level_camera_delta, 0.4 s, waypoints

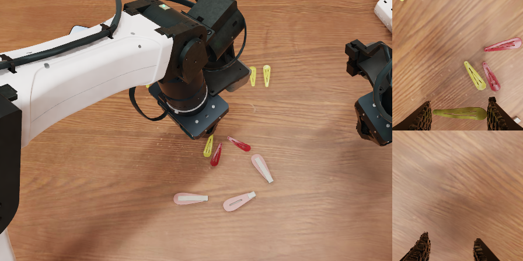R 229 601 295, -8 99 14, 89 0 45, 36. L -33 623 321, 7 99 11, 67 4 -74, 44. Camera 699, -5 90 44, 100 6 0

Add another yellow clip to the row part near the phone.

R500500500500500500501 L491505529497452501493
